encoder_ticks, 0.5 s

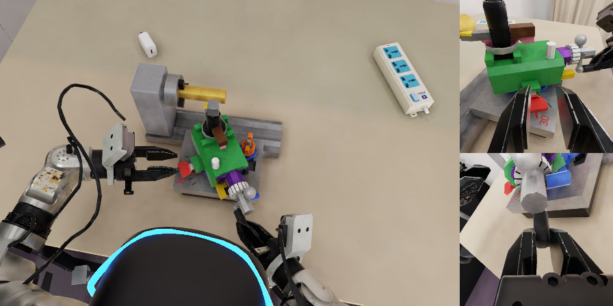R joints -10 -52 41 -31 79 8 -6, 235 -9 73, 57 76 -31, 47 -61 -64, 15. L joints -22 53 -9 6 -45 7 -64, 292 140 121, 39 -90 -21, -92 -40 3, 26. Camera 46 -38 710, 44 13 -89, 28 -96 0
1933,1461,2516,1698,2952,2139,1979,15,1802,2655,1944,2121,1541,2129,1324,26

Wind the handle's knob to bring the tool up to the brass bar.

1932,1463,2522,1682,2950,2142,1970,0,1802,2655,1944,2121,1541,2129,1324,26
